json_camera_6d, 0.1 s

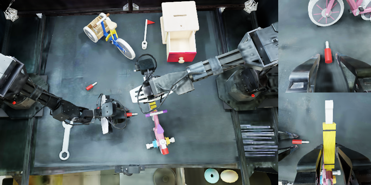R 44 15 836, -3 12 99, 97 -25 6, 21. L -53 93 915, 86 6 51, 11 95 -30, 31. Camera 914, -1 -30 -95
{"right": {"position": [0.044, 0.015, 0.836], "rotation": [-0.251, -0.962, 0.104, 0.967, -0.246, 0.061], "gripper": 0.021}, "left": {"position": [-0.053, 0.093, 0.915], "rotation": [0.501, -0.311, -0.807, 0.113, 0.949, -0.296], "gripper": 0.031}}

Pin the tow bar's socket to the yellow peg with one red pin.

{"right": {"position": [0.044, 0.015, 0.836], "rotation": [-0.251, -0.962, 0.104, 0.967, -0.246, 0.060], "gripper": 0.000}, "left": {"position": [-0.053, 0.093, 0.915], "rotation": [0.501, -0.311, -0.807, 0.113, 0.949, -0.296], "gripper": 0.027}}
